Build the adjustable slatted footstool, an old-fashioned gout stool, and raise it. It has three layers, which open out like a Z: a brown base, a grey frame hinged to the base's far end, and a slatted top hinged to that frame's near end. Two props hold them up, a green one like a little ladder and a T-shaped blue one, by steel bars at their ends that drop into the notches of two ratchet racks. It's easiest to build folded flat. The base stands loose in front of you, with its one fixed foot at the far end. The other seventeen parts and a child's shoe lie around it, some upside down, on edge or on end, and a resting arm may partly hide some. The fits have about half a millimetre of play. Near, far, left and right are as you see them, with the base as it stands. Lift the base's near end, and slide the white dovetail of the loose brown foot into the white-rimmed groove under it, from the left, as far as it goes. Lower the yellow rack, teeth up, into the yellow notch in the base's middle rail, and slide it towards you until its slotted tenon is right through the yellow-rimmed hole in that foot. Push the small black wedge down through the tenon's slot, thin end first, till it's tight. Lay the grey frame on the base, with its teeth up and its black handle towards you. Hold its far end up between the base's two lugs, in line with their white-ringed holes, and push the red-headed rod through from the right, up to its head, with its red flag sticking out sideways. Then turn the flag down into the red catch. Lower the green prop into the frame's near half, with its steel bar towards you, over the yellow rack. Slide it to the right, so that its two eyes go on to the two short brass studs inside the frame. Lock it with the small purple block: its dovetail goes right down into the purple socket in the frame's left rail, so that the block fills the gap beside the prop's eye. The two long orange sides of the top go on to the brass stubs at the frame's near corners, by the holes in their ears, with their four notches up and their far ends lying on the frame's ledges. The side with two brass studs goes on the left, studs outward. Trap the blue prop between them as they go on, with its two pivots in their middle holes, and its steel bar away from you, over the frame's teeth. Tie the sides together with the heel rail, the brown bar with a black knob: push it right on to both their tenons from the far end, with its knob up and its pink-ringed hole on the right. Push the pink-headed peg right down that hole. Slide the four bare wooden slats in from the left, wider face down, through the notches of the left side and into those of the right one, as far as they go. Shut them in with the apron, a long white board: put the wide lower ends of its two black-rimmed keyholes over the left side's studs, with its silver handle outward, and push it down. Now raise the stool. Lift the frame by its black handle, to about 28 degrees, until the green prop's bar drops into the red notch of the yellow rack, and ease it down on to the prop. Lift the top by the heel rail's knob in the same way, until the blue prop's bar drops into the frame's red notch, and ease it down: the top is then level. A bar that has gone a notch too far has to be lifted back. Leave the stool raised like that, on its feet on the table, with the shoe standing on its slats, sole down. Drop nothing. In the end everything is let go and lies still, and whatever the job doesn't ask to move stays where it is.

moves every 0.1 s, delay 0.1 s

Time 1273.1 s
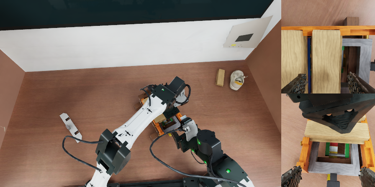C562 R542671299460557572588501547064 L532673321527595518551502414048

R548514545497510499500 L430509490498475502500
R544517544495507499500 L427510490498473503500
R541512545497505500500 L427508491499473503500
R542505549499506501500 L427507492499473503500
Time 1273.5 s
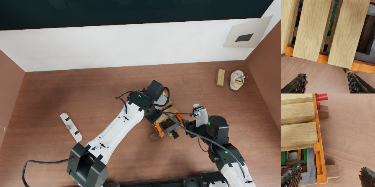C562 R561679316477563574596502528064 L509673315522595522572499430048

R544503551500507501500 L427508492499473503500
R545503552500508500500 L428509492499473503500
R546505552499509500500 L428509491499473503500
R548505553499510500500 L428509491498473503500
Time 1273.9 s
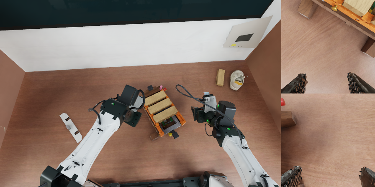C562 R577683333487566574599503515064 L485673311516595526589498454048

R550505554499511500500 L428509490498474503500
R552506554499512500500 L427510488497475504500
R554506554499513499500 L427511486496476504500
R556507554499515499500 L427511486496476504500
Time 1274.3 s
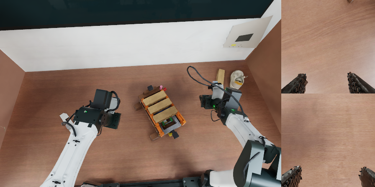C562 R593687352495568573600504504064 L461672308508595530598497483048

R558508554498516499500 L428511485496476504500
R559510552497517500500 L429511484495477503500
R560511551497518500500 L429511484495478503500
R560511551497518500500 L429511484494480503500
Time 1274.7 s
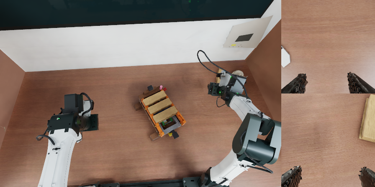C562 R611691370506571571599503489064 L436672304498595530599497515048

R560512551497518500500 L454511488494489503500
R560512550497518499500 L478511494495497502500
R548523541499515499500 L493510500495502502500
R535532533500511499500 L497510501495502502500
